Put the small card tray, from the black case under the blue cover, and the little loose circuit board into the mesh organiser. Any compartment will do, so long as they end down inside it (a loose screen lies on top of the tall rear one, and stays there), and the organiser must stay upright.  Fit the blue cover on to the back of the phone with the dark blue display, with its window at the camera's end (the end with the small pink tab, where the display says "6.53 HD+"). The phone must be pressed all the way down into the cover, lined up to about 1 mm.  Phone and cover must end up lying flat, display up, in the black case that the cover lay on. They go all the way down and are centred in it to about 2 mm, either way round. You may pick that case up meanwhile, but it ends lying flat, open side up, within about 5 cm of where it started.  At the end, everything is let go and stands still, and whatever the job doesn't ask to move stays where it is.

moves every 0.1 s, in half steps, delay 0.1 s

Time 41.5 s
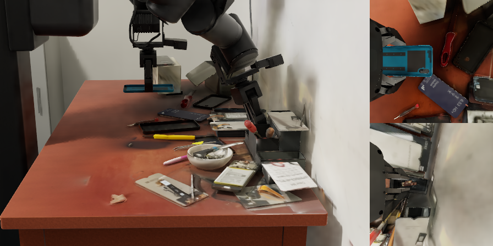C517 R548609576539591483522473406023e492519519 L469604662500600502507502400077e431493712

R449472501506502501500 L514500423496494499490
R434484499508504503500 L512500423496494499490
R424494494507506505500 L513500421496494499490
R427496490511508508500 L512500423498494500490
R426500480513510508500 L513498421498492500490
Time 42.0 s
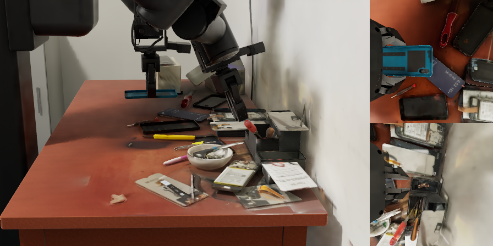C517 R534602577537592487519479404023e488521509 L472605645500600502513502401077e433507706

R427500474513510508500 L511498421496492499490
R432496465513510508500 L510500423496494499490
R440490452511510508500 L512500425498494500490
R445488444511510508500 L514500425498494500490e507560448
R447486444513510508500 L514500423498494500490
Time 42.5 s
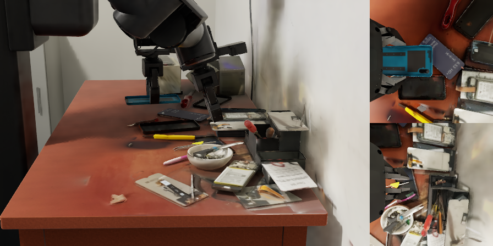C517 R517600570531595495512491401023e478523494 L474604627500600501520501402077e435521697

R449486445513510506500 L512502425498492500490
R455486448509508505500 L509502431498494500490
R469492464505506505500 L506500452
R486496482 L506512467498496500490
R497500496 L507522475e519510482
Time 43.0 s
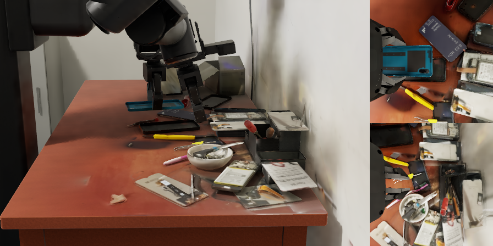C517 R508596559526597501506500400023e470519480 L477605612500600500524500403077e437531686

L503522476500496500490e520508485
L505516480
L504514482
L504512486
L503510490500498500490
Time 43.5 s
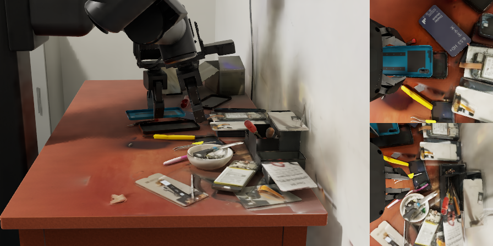C517 R507596559526597501506500400023e470519479 L477610608500600500527501404077e439534682

Re508490497 L503508490
Re508490497 L503508490e518498498
L503508490e520496499
L505506495500500498490
L504504497
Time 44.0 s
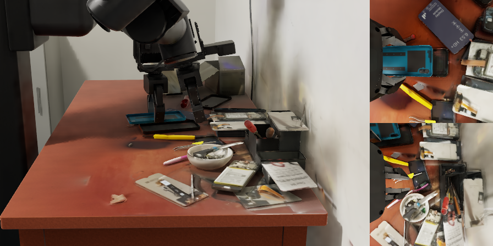C517 R507597559526597501505500400023e471518479 L478612606500600500528500404077e442534680

hold
hold
hold
L514500500491500505490
L528498502481500510490
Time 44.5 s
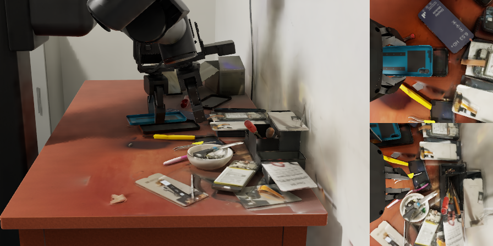C517 R507597559526597501505500400023e471518479 L478612605499600499528499404077e442534680

L545498512481498510490
L547498514483498510490
L533506510489500507490
L523514511496500501490
L507514509
